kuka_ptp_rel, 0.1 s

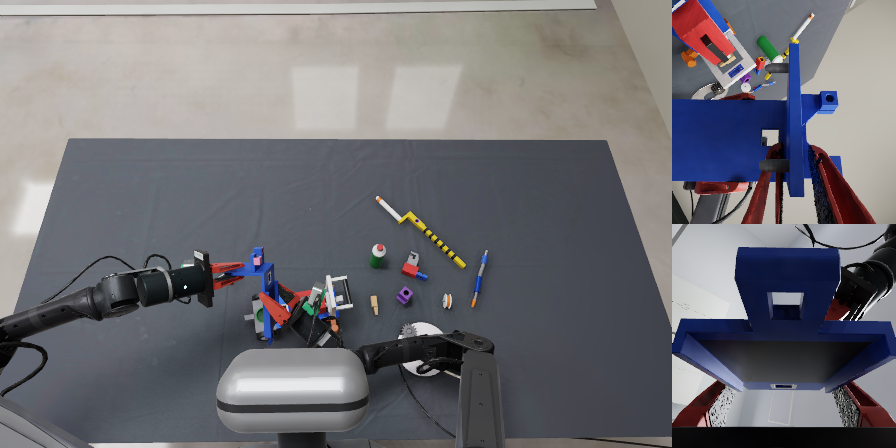R joints -3 158 -55 -151 -51 150, 373 88 272, 63 70 33, -60 16 79, 80. L joints -41 116 -45 11 27 -147, 402 145 320, 37 -80 -47, 80 1 61, 17. Camera 65 -30 1208, 45 -3 -89, -3 -100 2

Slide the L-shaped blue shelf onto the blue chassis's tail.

R: PTP_REL {A1 0.04, A2 -0.01, A3 -0.18, A4 0.36, A5 0.17, A6 0.18}
R: GRIP(38.7)
L: PTP_REL {A1 0.06, A2 0.01, A3 -0.12, A4 0.20, A5 -0.64, A6 -0.27}
L: GRIP(17.5)
